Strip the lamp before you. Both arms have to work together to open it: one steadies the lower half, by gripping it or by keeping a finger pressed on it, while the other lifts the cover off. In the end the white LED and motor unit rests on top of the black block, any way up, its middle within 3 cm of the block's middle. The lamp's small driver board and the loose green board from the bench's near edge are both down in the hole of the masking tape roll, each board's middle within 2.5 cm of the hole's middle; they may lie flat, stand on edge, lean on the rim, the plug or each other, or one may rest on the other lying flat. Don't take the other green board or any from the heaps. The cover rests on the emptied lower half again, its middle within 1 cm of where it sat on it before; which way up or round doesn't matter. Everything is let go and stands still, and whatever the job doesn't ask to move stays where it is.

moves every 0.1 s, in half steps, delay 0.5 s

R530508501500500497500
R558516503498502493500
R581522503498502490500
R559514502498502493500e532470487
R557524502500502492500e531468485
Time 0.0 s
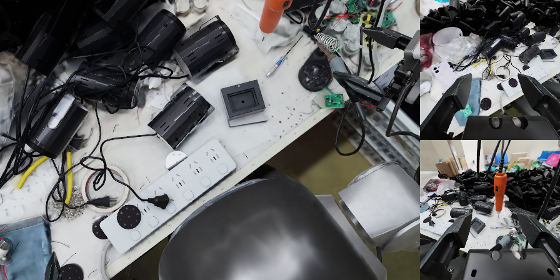C580 R553627307422531554559507581080e576632243 L435628232488556582599498516080e471627179

R554530499500500494500
R559534502501500493500
R555550498500500492488
R548564496498502490488e511490503
R537566497500502492493e511490503
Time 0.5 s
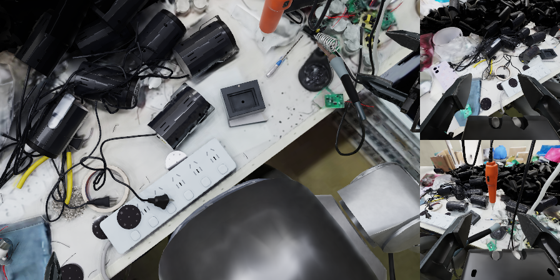C580 R566632307424537554560506580080e580629242 L435628232488556582599498516080e471627179

R527570492500500492488
R517570494501500493489
R515578490500500492494
R504580479498500493500e496506504
R494580472e493506499
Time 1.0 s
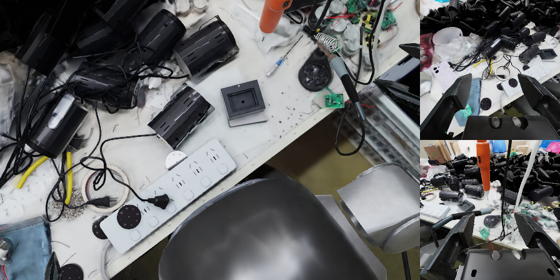C580 R576644307427542554561505579069e582627243 L435628232488556582599498516080e471627179

R488570472
R493542485
R493536485
R491534483
R490534482e500500500
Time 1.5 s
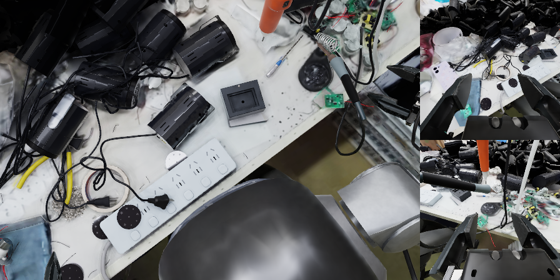C580 R577661304428546553560503580058e580629245 L435628232488556582599498516080e471627179

R493528485e504496501
R496520487
R498514493
R499510496
R501508496
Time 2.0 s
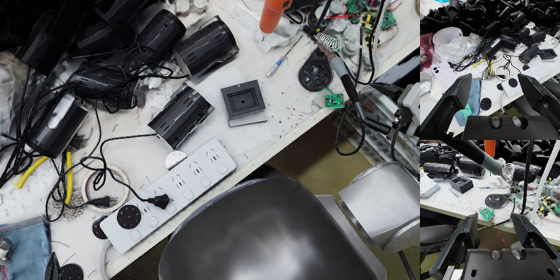C580 R574671300428545553560502580058e578631246 L435628232488556582599498516080e471627179

R500508494
R500508494
R498508493
R498510493
R500506494
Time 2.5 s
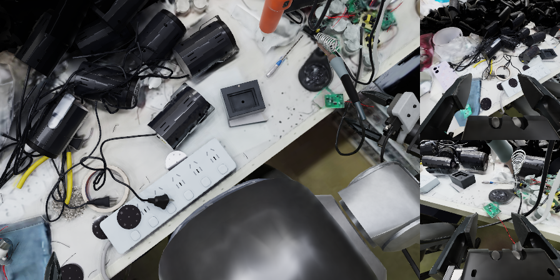C580 R572675298428545553560502580058e578631247 L435628232488556582599498516080e471627179

R503502497e508494500
R504500499e510492498
R504498499
R506498500
R506496500
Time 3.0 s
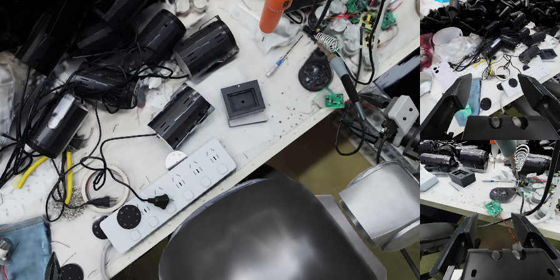C580 R572676298428545554561502579058e578632248 L435628232488556582599498516080e471627179

R506498500
R507496501
R507498498
R507496501
R507496501
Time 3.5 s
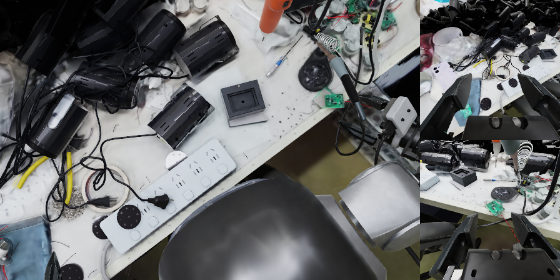C580 R571677297428545553560502580058e578631248 L435628232488556582599498516080e471627179

R507496501
R507496501
R507496501
R507496501
R507496501
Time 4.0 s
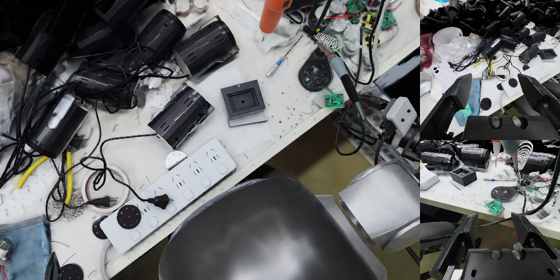C580 R571677297428545553560502580058e578631248 L435628232488556582599498516080e471627179

R507496501
R507496501
R507496501
R506498500
hold
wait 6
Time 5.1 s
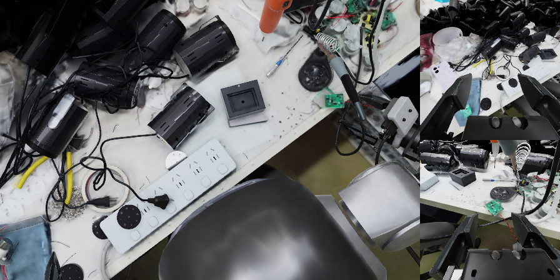C580 R572676297428545554561502579058e578631249 L435628232488556582599498516080e471627179

R489512509
R478522517
R478522515
R479520510
R480516512
R480512512
R480510509
R480508509
R479508507
R485508505
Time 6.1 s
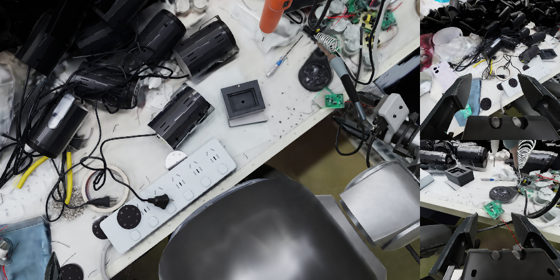C580 R568680301429544554561502579058e576633252 L435628232488556582599498516080e471627179

R485506505
R483506506
R482506507
R482508505
R482506505
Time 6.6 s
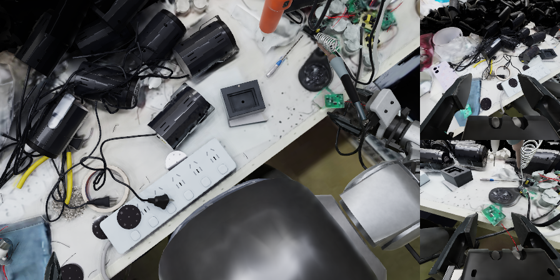C580 R566681302429545554561501579058e576633252 L435628232488556582599498516080e471627179

R485506505
R489504503
R490504502499498501494
R492502500500498500494
R492502500500498500487
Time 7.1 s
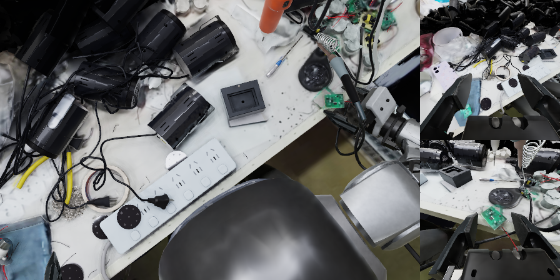C580 R565681303429545554561501579058e575633253 L435628232488556582599498516080e471627179

R492502500500498500487
R491504497499498501487
R491504497499498501487
R491504497499498501494
R493504499499500501494
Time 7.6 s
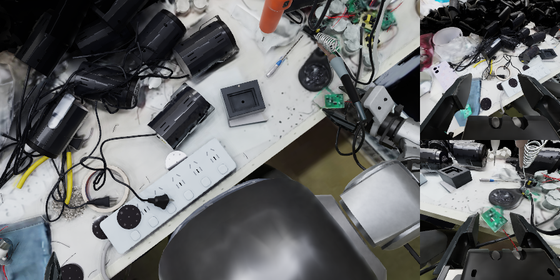C580 R564681304429545555561501579048e575634253 L435628232488556582599498516080e471627179

R493504499499500501494
R493504499499500501504
R493504499
R494504497
R496504499
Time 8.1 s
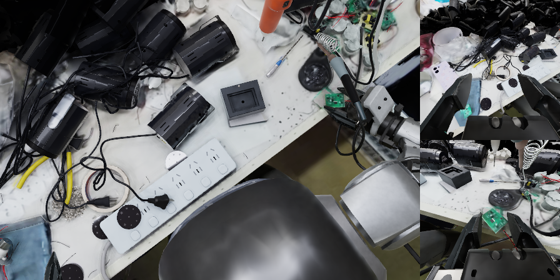C580 R564681304429545555561501579043e575634253 L435628232488556582599498516080e471627179

R496504499
R496504499
R497504497
R497504497
R497504497
R497504497
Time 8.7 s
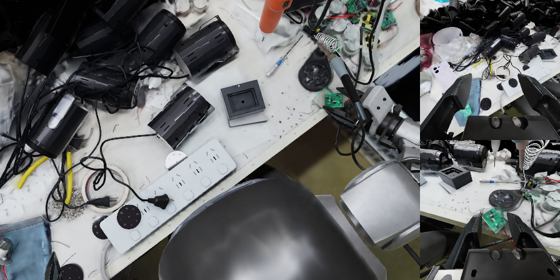C580 R564681304429544555561501579043e575634253 L435628232488556582599498516080e471627179

R508490491
R518476484
R534434482499492499500
R541396492504486499500
R541374498506482500500
R540370502507484501500
R513372510506480500500
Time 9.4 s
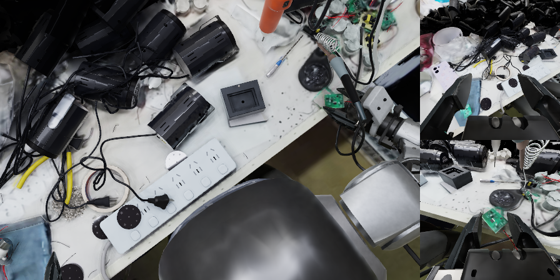C580 R565681302429546554561502579043e577632250 L435628232488556582599498516080e471627179

R492376514506474497500
R455378523507466496500
R434382528507464496500e536420523
R421388527506462494500e532420536
R417392525504462496500
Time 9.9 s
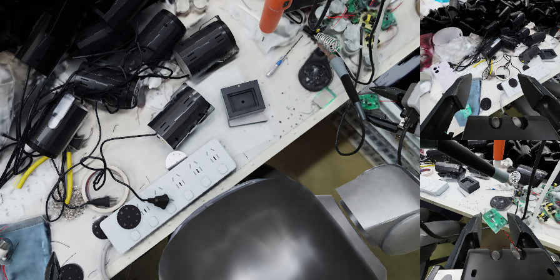C580 R575659299425549545552501586043e587620242 L435628232488556582599498516080e471627179

R418416521506468497500
R422438514506472497500
R441460509504480499500
R436478505504484499500
R429492501506488500500
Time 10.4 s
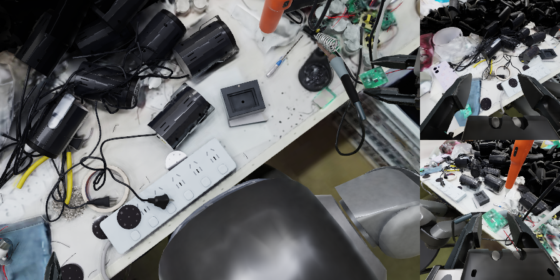C580 R561636303419554521524498597043e594605245 L435628232488556582599498516080e471627179

R425500497504488499500
R425508494503488500500
R425516494503488500500
R423522490503488500500
R448514494501492499500
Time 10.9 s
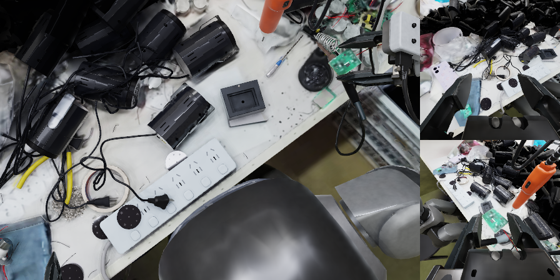C580 R544630303418557507506497600043e595598255 L435628232488556582599498516080e471627179

R448516494501492499500
R438518495501490499500
R422520491503486500500
R449516492500492500500
R452520489499494499500
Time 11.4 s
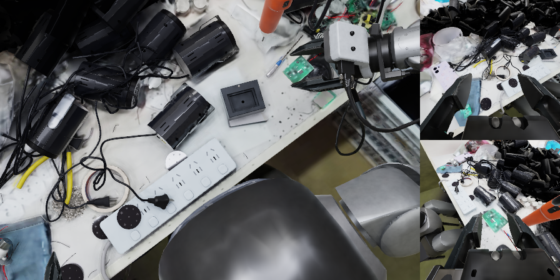C580 R530634301419559500497497600043e593598262 L435628232488556582599498516080e471627179

R440522490500492497500
R423524490501488499500
R452524489499492496500e471540533
R457530489498492493500
R446528492503490494500
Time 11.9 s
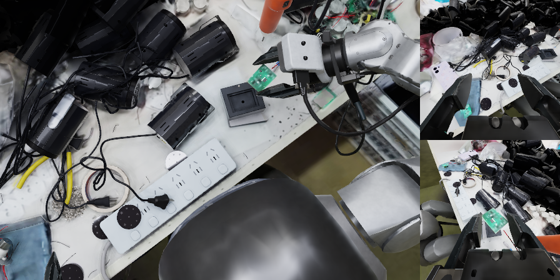C580 R518638299420560494490496599043e589600272 L435628232488556582599498516080e471627179

R426524493506486497500
R455524498504494496500
R456524494504494496500
R445522488506492497500
R428520486507488498500
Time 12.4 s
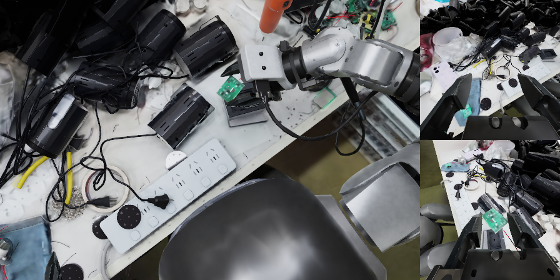C580 R503643296421560486481498598043e581608280 L435628232488556582599498516080e471627179

R433526480507484496500
R436526474506482494500
R436526471506480494500
R441526466506480494500
R443526461507480496500
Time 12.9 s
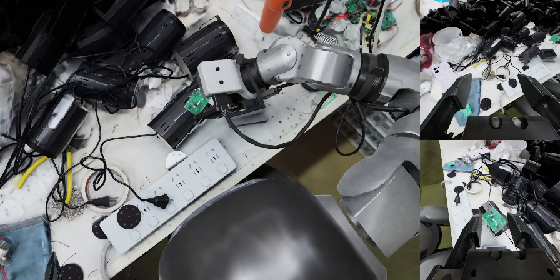C580 R490649291424562479473499596043e569617286 L435628232488556582599498516080e471627179

R443524459507480498500
R457510475506486500500
R459510477506486500500
R451508467507482501500
R440512453506478503500
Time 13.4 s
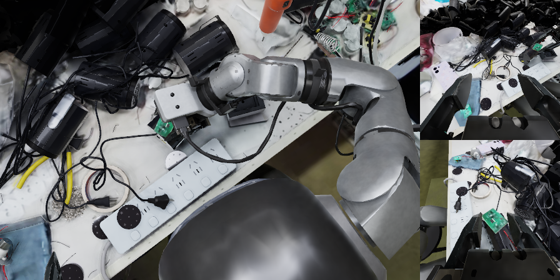C580 R476657282431565468459501591043e554622289 L435628232488556582599498516080e471627179

R457506475506486503500e452508487
R456508474506484500500e447506482
R449508467506482503500
R444512466507482501500
R459508477506486503500
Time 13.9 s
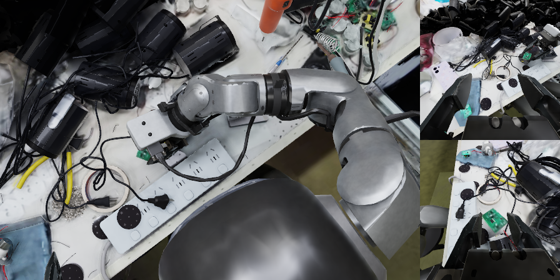C580 R467663271438568460447502585043e542625288 L435628232488556582599498516080e471627179

R464508488506492503500
R463504486504496504500
R463502489504498504500
R467500493506498506500
R470496496504498507500
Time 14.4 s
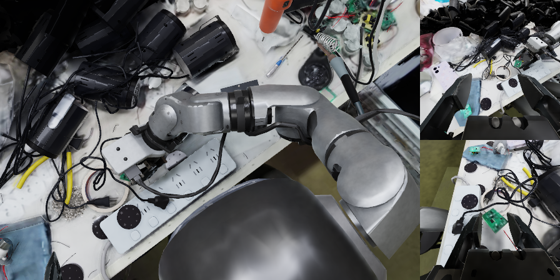C580 R459669263446570454438504578043e531627283 L435628232488556582599498516080e471627179

R472492495504496507500
R475490498504496507500
R477488498504496507500
R479488496504498507500
R477488495504498507500
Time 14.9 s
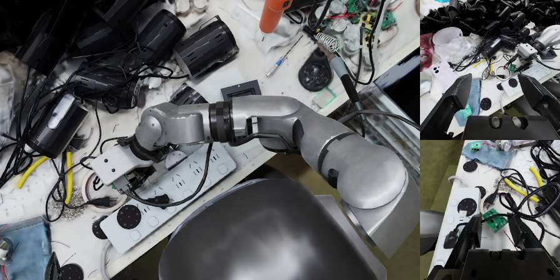C580 R455673260447571453437505578043e525627280 L435628232488556582599498516080e471627179

R477488495504496507500
R479486496504496507500
R482484499504496507500
R484482499503496506500
R484482499503496506500
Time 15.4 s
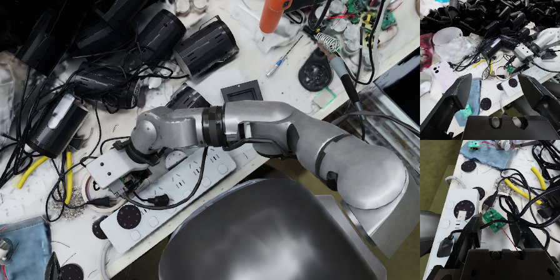C580 R453674259447571453437504578043e523627278 L435628232488556582599498516080e471627179

R484480499504496507500
R484480499503496508500
R484480499503496508500
R484482499503496506500
R486482500503498506500
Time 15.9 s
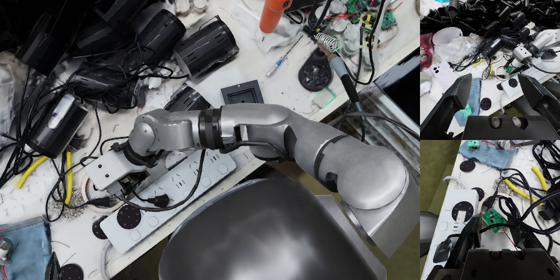C580 R452675259447571454437504578043e522627277 L435628232488556582599498516080e471627179

R486482500503498506500
R484480499503496506500
R486482500503498506500
R486484500503498506500
R486482497502496507500
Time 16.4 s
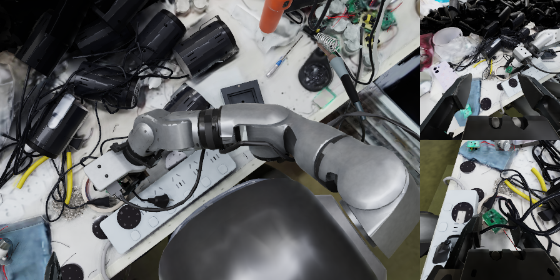C580 R452675259447571454437504578043e522627277 L435628232488556582599498516080e471627179

R487482499502496507500
R487482499502496507500
R487482499503496506500
R487482499503498506500
R487482499503498506500
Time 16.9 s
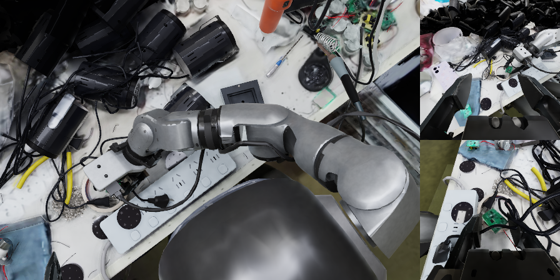C580 R452675259447571454437504578043e522627277 L435628232488556582599498516080e471627179

R486482497503498506500
R487484499503498506500
R486484500503498506500
R487482499502496507500
R487482499502496507500
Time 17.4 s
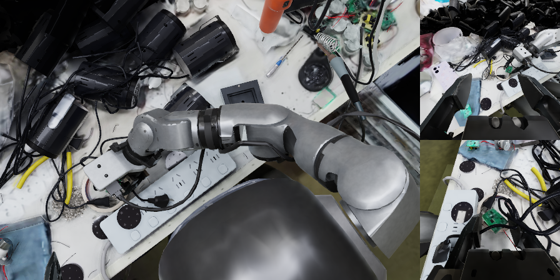C580 R452675258447571453437504578043e522627277 L435628232488556582599498516080e471627179

R486482497502496507500
R487484499503498506500
R489484500503498506500
R487484499503496506500
R487484499503496506500
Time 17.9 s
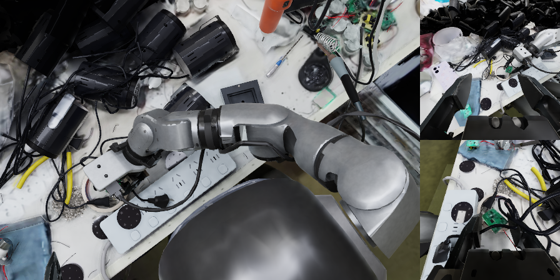C580 R452674259446571454437503578043e522627277 L435628232488556582599498516080e471627179

R487484499503498506500
R486482497502496507500
R486482497502496507500
R487484499503498506500
R486482497503496506500
